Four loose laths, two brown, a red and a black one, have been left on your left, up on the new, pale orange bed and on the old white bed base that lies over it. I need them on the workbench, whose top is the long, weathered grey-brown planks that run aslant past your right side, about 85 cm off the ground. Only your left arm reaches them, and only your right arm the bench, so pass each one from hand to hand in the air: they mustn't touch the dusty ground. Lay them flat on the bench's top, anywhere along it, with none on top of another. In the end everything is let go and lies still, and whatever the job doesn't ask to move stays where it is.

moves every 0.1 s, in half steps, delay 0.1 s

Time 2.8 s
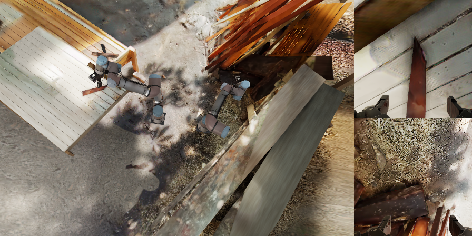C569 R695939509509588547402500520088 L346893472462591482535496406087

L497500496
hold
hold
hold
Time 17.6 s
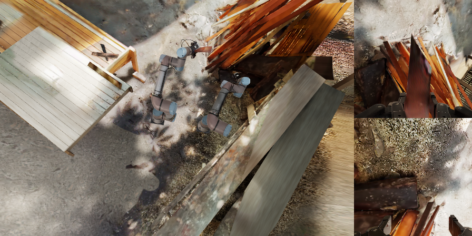C569 R689929518504586551400504501087 L576859556554558561492431572038

R362334617521416479500
R334314617525404476500
R361348593522422481500
R329322593527408476500
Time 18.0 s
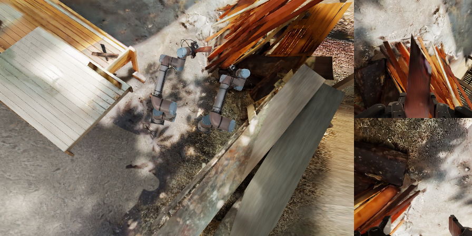C569 R673909533492582557406514467087 L575859556554558561491431572038

R301306585533398473500
R335342564527416478500
R308324556533406477500
R287314540539398475500
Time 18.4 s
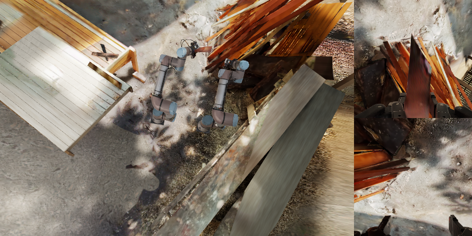C569 R652888544477576560427528437087 L575859556554558561491431572038

R328352527532418482500
R310342511538412479500
R304340496542410480500
R293336479546406480500
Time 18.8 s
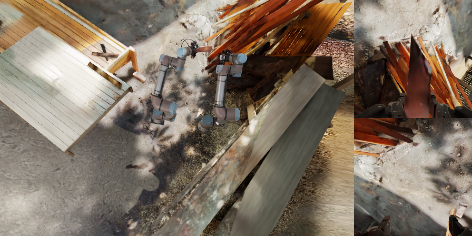C569 R630868548461570559457543421087 L575859556554558561491431572038

R338372479536426485500
R346382468536428485500
R364396464535436487500
R380410462531442490500
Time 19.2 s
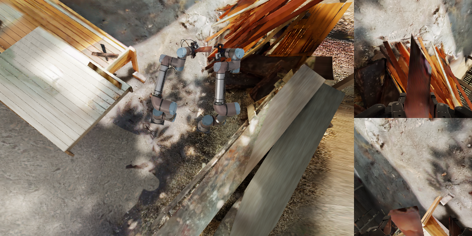C569 R608851545446564555489559420087 L575859556554558561491431572038

R407428466525454493500
R436452476518470496500
R464472485510482497500
R481486492506492499500
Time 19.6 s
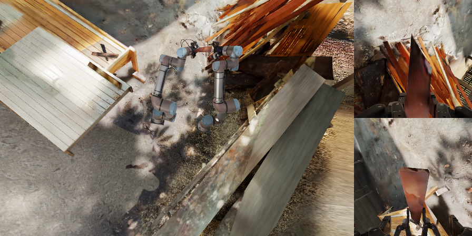C569 R596842542438560550506567426087 L575859556554558561491431572038

R489494495
R494496499
R498498498
hold
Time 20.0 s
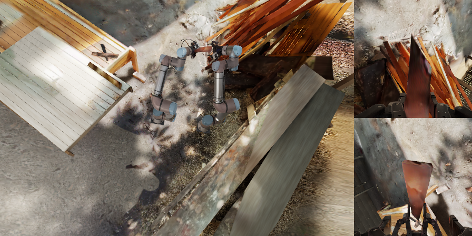C569 R595841541437560549508569428087 L575859556554558561491431572038

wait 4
L500482482
L497464462502502498490
L497448446
L496436436503502496490
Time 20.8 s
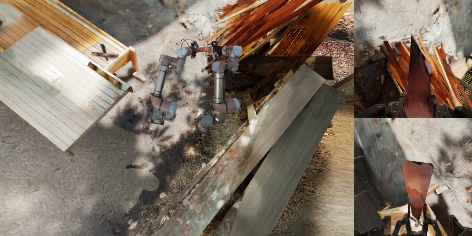C569 R595841541437560550508569428087 L575858554554558561492431572038

L495434434503502496490
L496436436503504496490
L494442442503502496490
L495448448
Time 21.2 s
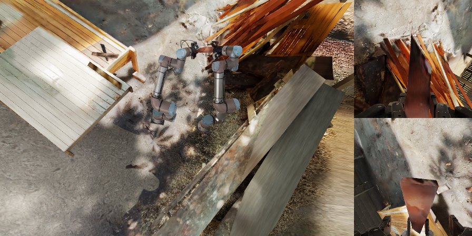C569 R595841541437560550508569428087 L575850547555556562491430571038

L497462462
L499474474
L498484484
L499492492
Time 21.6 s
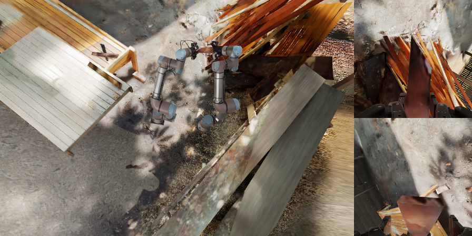C569 R595841541437560550508569428087 L574845542556555562491430571038

L499494496
hold
hold
hold
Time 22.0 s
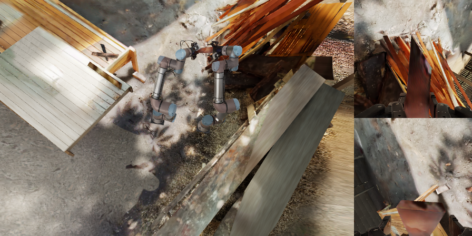C569 R595841541437560550508569428087 L574844541556555562491430571038

hold
hold
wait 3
R498500500500498500460
R498500500500498500460
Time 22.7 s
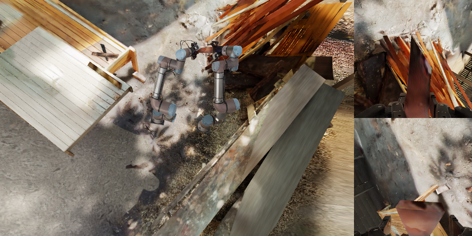C569 R595841541437560550508569428087 L574844541556555562491430571038

R498500500500500500460
hold
R500500500500500500460
R500500500500500500460
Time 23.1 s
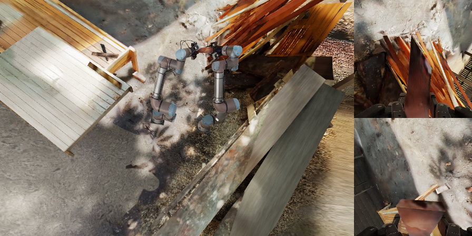C569 R594841541437560549509569428056 L574844541556555562491430571038

R500500500500500500460
R500500500500500500460
R500500500500500500460
hold
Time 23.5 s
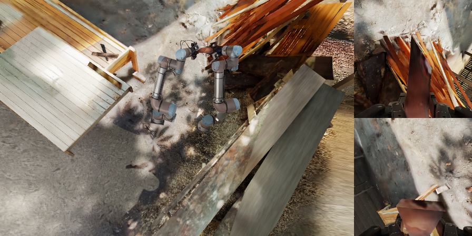C569 R594841541437560549509569428052 L574844541556555562491430571038

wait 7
L500500498500502500540
L498498498500502500540
L497498496500502500540
L497496494500500500540
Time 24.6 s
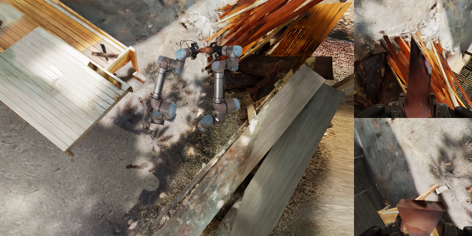C569 R594841541437560549509569428052 L574844541557555561491430571042

L490482483500500500540
L484470470500500500525
L474452453500500500510
L468440440500500500509
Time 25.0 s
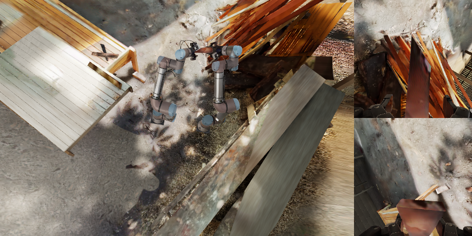C569 R594841541437560549509569428052 L573843539557555561491430571082

L473450449
L481464462
L489478477
L494488489
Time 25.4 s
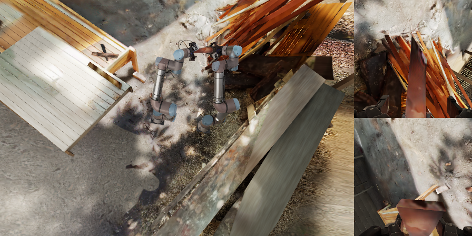C569 R594841541437560549509569428052 L570837533557555561491430571087

L497496496
hold
L501504506
L501504506
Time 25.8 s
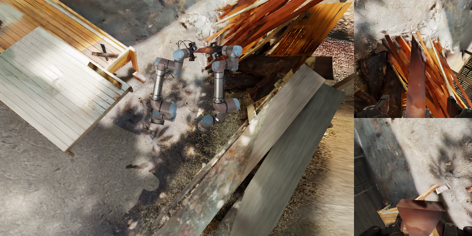C569 R594841541437560549509569428052 L569835531557555561491430571087

L501504506
L501504506
L503504504
hold
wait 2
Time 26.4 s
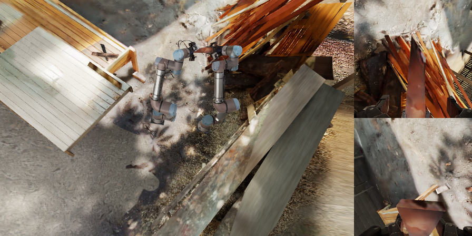C569 R594841541437560549509569428052 L569836532557555561491430571087

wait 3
R510500501498504500490
R535502507496512501490
R577502514494526503490
R625504518490542503490
R678506519489560506490
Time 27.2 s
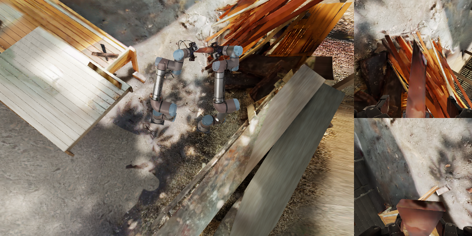C569 R598841542439560551505568427052 L570836532557555561491430571087

R729508510485578510490
R774508494483594512490
R722508489487576512490
R748508467488586514490
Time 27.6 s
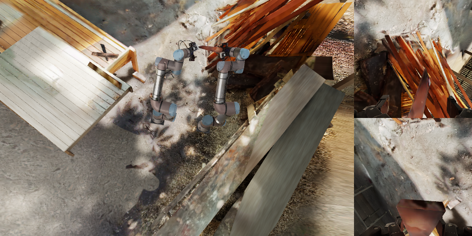C569 R623842544454562564481563425052 L570836532557555561491430571087

R770510440488594516490
R719508445490576513490
R749508414490590515490
R766508380490600519490
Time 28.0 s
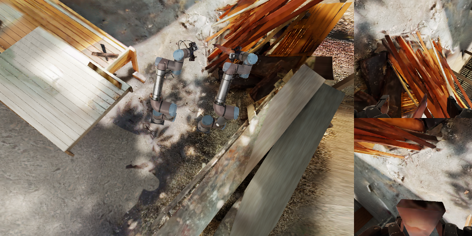C569 R653843539475563573452558434052 L570836532557555561491430571087

R714508395494582515490
R734508360494594519490
R737508327497602521490
R686506354498582516490
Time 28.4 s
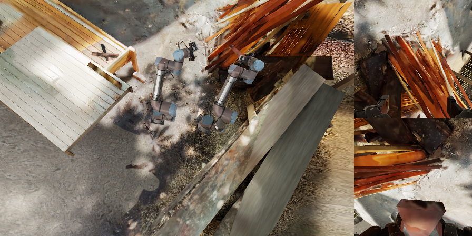C569 R681844526498565576427551455052 L570836532557555561491430571087

R692508321500592518490
R683508298502596518490
R641506334502576514490
R636504312504582514490
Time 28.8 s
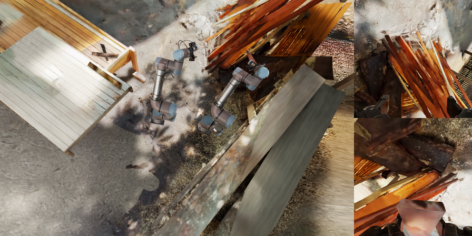C569 R705845505522566572412545486052 L570836532557555561491430571087

R623504304504582514490
R614504293506582513490
R598504297506578513490
R575504323506568511490
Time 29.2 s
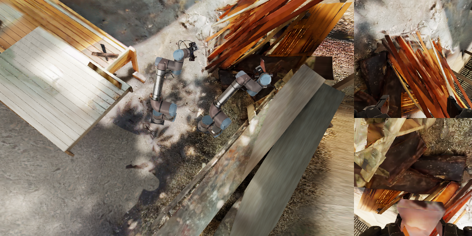C569 R721846483541567562410540517052 L570836532557555561491430571087

R553504364505550507490
R531502411505534505490
R517502447503520504490
R508500473502510502490
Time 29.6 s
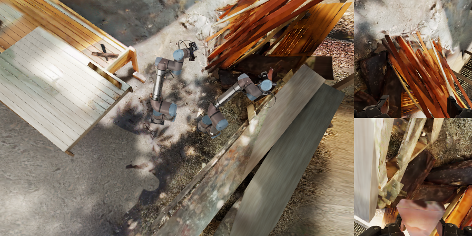C569 R728846465552568552415536538052 L570836532557555561491430571087

R504500487
R501500494
hold
hold
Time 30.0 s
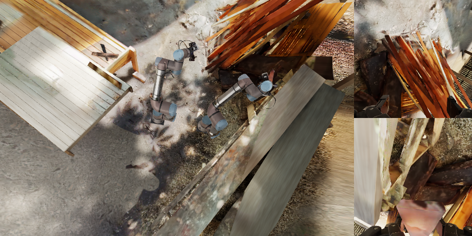C569 R729847463553568551416535541052 L570836532557555561491430571087

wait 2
R503498492500502500490
R510500468500512502490
R519500429503526504490
R526502379505544505490
R529504327507562507490
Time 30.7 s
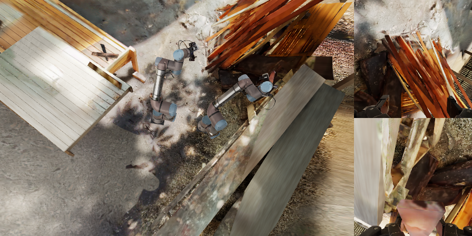C569 R730846459555567549418534545052 L570836532557555561491430571087

R525504277509580509490
R513506232513596508490
R505504281511578507490
R483506254513588506490
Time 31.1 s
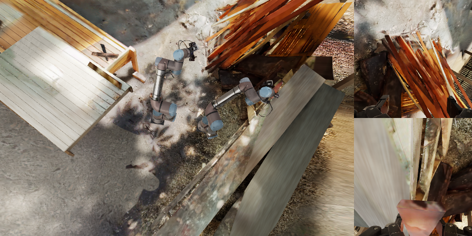C569 R733847435565568534434530569052 L570836532557555561491430571087

R458504231515596506490
R461504281513578504490
R433504251515592504490
R400504233516602502490
